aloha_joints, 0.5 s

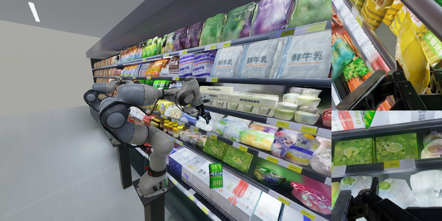R joints -3 -62 -7 -159 -5 126 -5, 351 -428 671, 47 -2 -88, 3 100 -1, 88. L joints -6 -70 5 -164 55 117 93, 324 516 717, 48 65 -59, 87 -45 21, 31. Camera -353 -946 993, 56 78 -27, 81 -58 0
[-0.104, -1.227, 0.095, -2.861, 0.965, 2.050, 1.615, 0.35, -0.048, -1.080, -0.129, -2.772, -0.084, 2.194, -0.085, 1.00]

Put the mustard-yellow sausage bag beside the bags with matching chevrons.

[0.102, -0.909, 0.217, -2.898, 1.474, 2.298, 1.096, 0.00, -0.048, -1.080, -0.129, -2.772, -0.084, 2.194, -0.085, 1.00]
